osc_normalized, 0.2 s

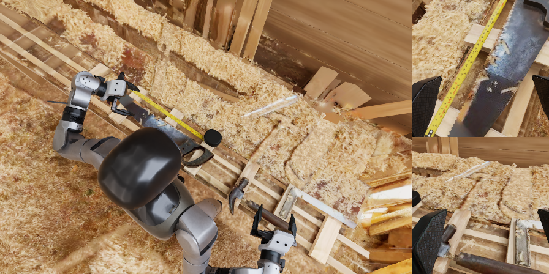R 163 -282 209, 89 36 -29, 36 -93 -4, 82. L 166 290 146, 40 -59 -70, -86 -51 -6, 82. Camera 41 -133 952, 22 18 -96, 63 -77 0

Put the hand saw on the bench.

[0.000, 0.000, 0.000, 0.000, 0.000, 0.000, -1.00, 0.003, 0.024, -0.132, 0.174, 0.121, -0.281, -1.00]
